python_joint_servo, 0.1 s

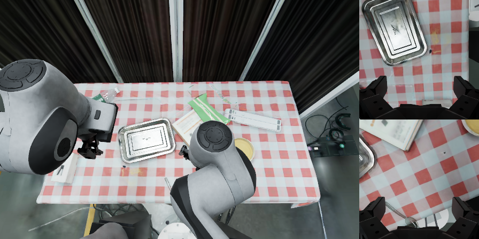R joints 31 -22 2 -159 1 138 5, 313 -52 196, 2 0 -100, -31 -95 -1, 85. L joints 1 -41 -1 -154 0 113 44, 332 254 320, 1 0 -100, -100 -3 -1, 85. Camera 186 0 884, 38 5 -92, 12 -99 0
right.servo_j([0.534, -0.381, 0.037, -2.784, 0.015, 2.416, 0.091])
right.gripper.move(0.085)
left.servo_j([0.020, -0.714, -0.010, -2.682, -0.002, 1.977, 0.773])
left.gripper.move(0.085)

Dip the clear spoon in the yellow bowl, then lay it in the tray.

right.servo_j([0.732, -0.217, 0.048, -2.822, 0.022, 2.606, -0.229])
